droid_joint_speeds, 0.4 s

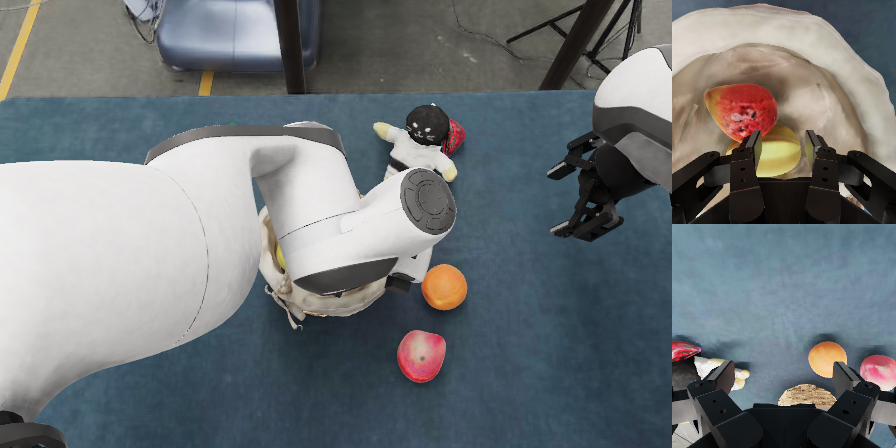R joints 2 -6 -20 -141 23 128 18, 444 -334 203, 4 34 -94, -99 12 0, 85. L joints -10 9 -29 -138 36 135 -7, 387 -2 113, 15 33 -93, -96 28 -5, 40. Camera 118 -26 857, 41 2 -91, 1 -100 -1

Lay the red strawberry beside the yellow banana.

[0.00, 0.00, 0.00, 0.00, 0.00, 0.00, 0.00, 0.00, -0.03, 0.08, 0.08, 0.02, 0.08, 0.05, -0.66, 0.47]
